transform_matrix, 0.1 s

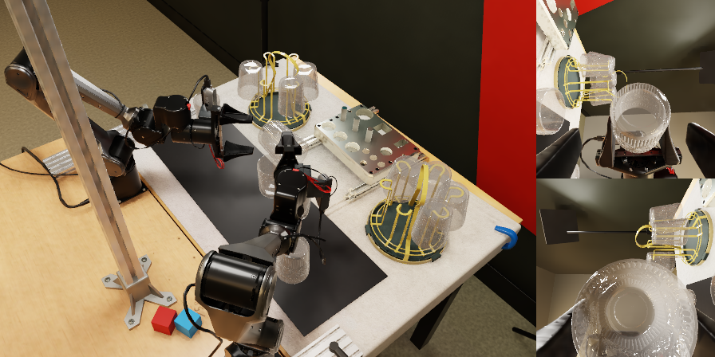R 276 -35 239, 60 80 0, 1 0 -100, 75. L 240 62 232, 72 -69 -2, 1 -1 100, 89. Camera -220 -611 969, 41 54 -74, 79 -61 0
right matrix: 0.800 0.006 0.600 0.276 -0.600 0.002 0.800 -0.035 0.004 -1.000 0.005 0.239; gripper: 0.075
left matrix: 0.690 0.012 0.723 0.240 0.724 -0.010 -0.690 0.062 -0.001 1.000 -0.015 0.232; gripper: 0.089

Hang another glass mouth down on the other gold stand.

right matrix: 0.800 0.004 0.600 0.276 -0.600 0.000 0.800 -0.035 0.003 -1.000 0.003 0.239; gripper: 0.033
left matrix: 0.690 0.002 0.724 0.261 0.724 0.002 -0.690 0.032 -0.002 1.000 0.000 0.239; gripper: 0.090
